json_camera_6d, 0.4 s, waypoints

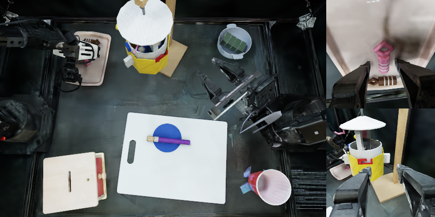R 110 -98 491, -64 -74 18, 77 -62 15, 40. L -288 -206 773, 1 -2 100, -99 -10 1, 39. Camera 721, 1 -24 -97
{"right": {"position": [0.110, -0.098, 0.491], "rotation": [-0.003, -0.235, -0.972, 0.766, -0.625, 0.149], "gripper": 0.040}, "left": {"position": [-0.288, -0.206, 0.773], "rotation": [-0.101, 0.995, 0.021, -0.995, -0.101, 0.007], "gripper": 0.039}}

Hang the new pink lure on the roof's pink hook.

{"right": {"position": [0.110, -0.099, 0.491], "rotation": [-0.003, -0.234, -0.972, 0.767, -0.624, 0.148], "gripper": 0.040}, "left": {"position": [-0.289, -0.205, 0.774], "rotation": [-0.094, 0.995, 0.015, -0.996, -0.094, 0.006], "gripper": 0.000}}
